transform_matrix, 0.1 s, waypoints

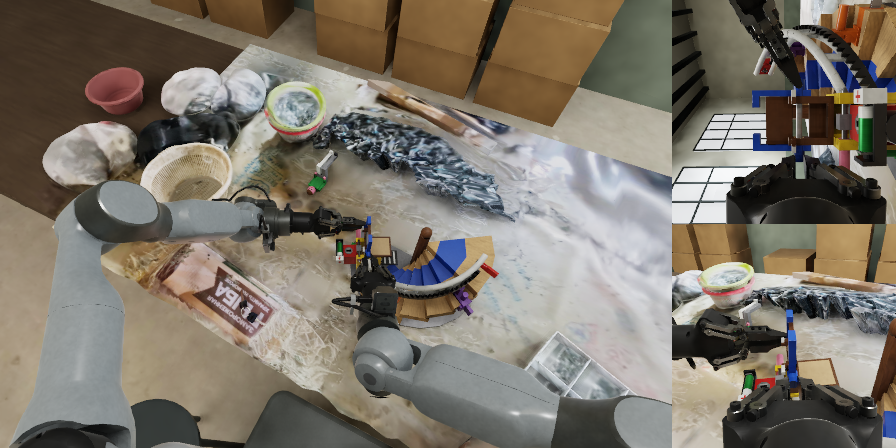R 544 77 136, 77 40 -50, 44 -90 -5, 12. L 619 123 133, 42 -91 -4, -1 4 -100, 11. Camera 135 -39 949, 47 23 -85, 44 -90 0
right matrix: 0.464 0.436 0.771 0.544 0.180 -0.899 0.400 0.077 0.867 -0.047 -0.496 0.136; gripper: 0.012
left matrix: -0.907 -0.014 0.420 0.619 -0.421 0.041 -0.906 0.123 -0.004 -0.999 -0.043 0.133; gripper: 0.011

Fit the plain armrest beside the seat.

right matrix: 0.464 0.437 0.771 0.545 0.180 -0.898 0.401 0.077 0.867 -0.047 -0.496 0.136; gripper: 0.000
left matrix: -0.904 -0.022 0.426 0.618 -0.427 0.040 -0.903 0.123 0.003 -0.999 -0.046 0.133; gripper: 0.000
